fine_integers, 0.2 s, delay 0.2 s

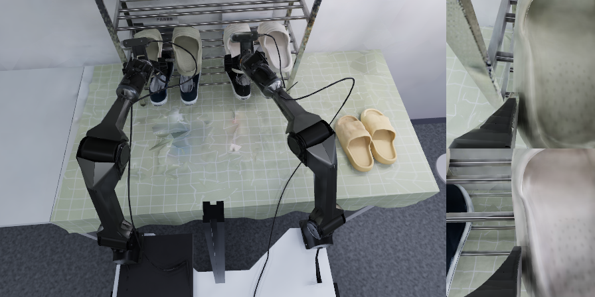R 557 -107 241, 76 1 -65, 2 -100 1, 85. L 554 229 237, 74 11 -66, 13 -99 -1, 86. Camera -148 11 907, 47 -3 -88, -7 -100 0
55650,-10748,24105,28468,353,13172,8478,55442,22851,23699,-27972,-1788,-12633,8574

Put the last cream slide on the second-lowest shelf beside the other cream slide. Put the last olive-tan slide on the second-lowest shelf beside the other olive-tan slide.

55579,-10253,23820,28427,528,13146,10080,55529,22192,23345,-28021,-1662,-12657,10036
